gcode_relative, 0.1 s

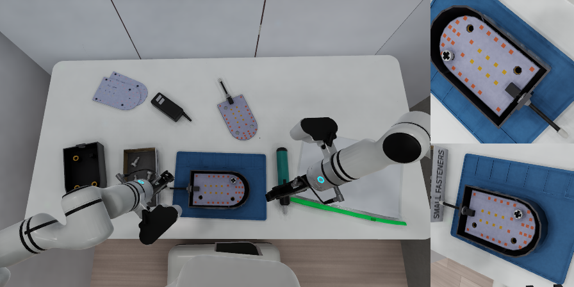R 232 -122 162, -18 46 -87, 24 -84 -49, 22. L 270 158 98, 31 -18 -93, -62 71 -34, 21. Camera 157 -2 852, 28 4 -96, 2 -100 -3

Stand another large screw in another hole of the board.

T1 G91 G1 X0.0 Y0.0 Z0.0 A0.0 B0.0 C0.0 S21.6
T2 G91 G1 X-1.3 Y8.8 Z-0.1 A3.7 B-0.3 C-2.1 S20.1
